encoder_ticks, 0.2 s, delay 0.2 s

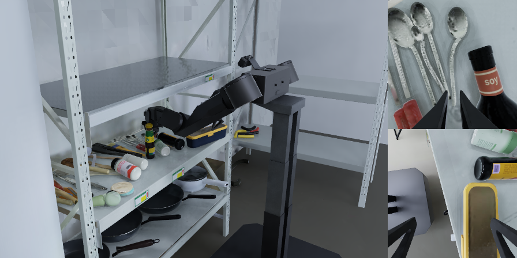R joints -62 45 83 -114 -60 11 55, 361 -77 134, 17 48 -86, 98 -18 10, 99. L joints 56 2 -34 35 25 -4 -64, 655 46 45, 35 -14 -93, -42 -91 -2, 16. Camera -669 1454 787, 55 -76 -34, -81 -59 0
1344,2560,2994,751,1365,2169,2670,99,2686,2074,1661,2442,2335,1998,1319,16

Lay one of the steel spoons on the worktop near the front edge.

1344,2560,2994,751,1365,2169,2670,100,2685,2080,1673,2416,2347,2007,1379,16
